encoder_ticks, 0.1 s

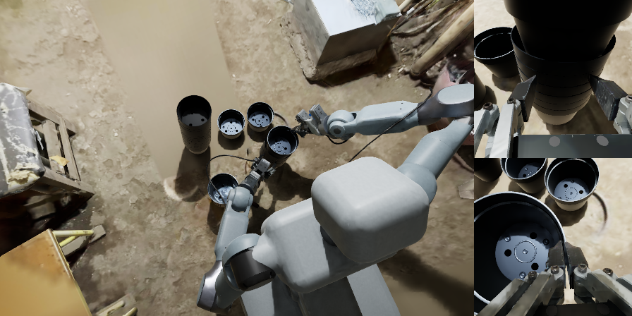R joints 29 27 -104 114 102 -14 20, 425 -190 252, 40 31 -87, 44 -89 -11, 4. L joints 77 -66 0 -103 0 16 22, 353 -58 193, 50 -71 -50, -82 -57 -1, 61. Camera 51 230 1502, 26 -11 -96, -36 -93 0
2381,2359,867,3346,3203,1893,2272,4,2926,1296,2052,872,2045,2232,2296,61

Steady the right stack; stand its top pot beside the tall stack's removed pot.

2416,2310,900,3387,3212,1830,2278,0,2926,1295,2052,872,2045,2232,2296,60
